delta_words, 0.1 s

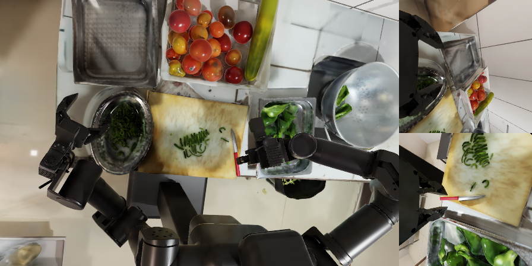R 448 987 -240, 5 94 -34, 99 0 12, 38. L -105 922 1, 42 59 69, 86 -2 -51, 103. Camera 1195, 25 96 -12, 97 -25 0

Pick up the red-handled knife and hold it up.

R left 6 down 3 near 1 tipaway 0 close 1
